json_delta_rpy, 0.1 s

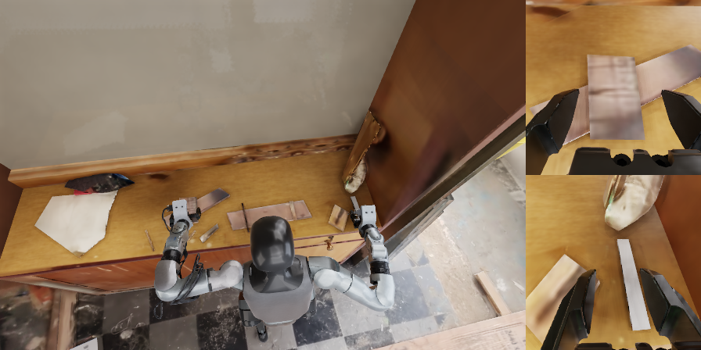R 234 -354 867, 85 -1 -52, -2 -100 -1, 41. L 293 324 882, 78 3 -62, 3 -100 0, 81. Camera -130 32 1907, 48 -2 -88, -8 -100 -2

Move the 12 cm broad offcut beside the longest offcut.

{"right": {"position": {"x": -0.5, "y": -0.9, "z": -0.6}, "rotation": {"roll": 0.0, "pitch": 0.0, "yaw": -0.3}, "grip": 0.51}, "left": {"position": {"x": 0.2, "y": 0.6, "z": -0.2}, "rotation": {"roll": 0.0, "pitch": 0.0, "yaw": 0.5}, "grip": 1.00}}
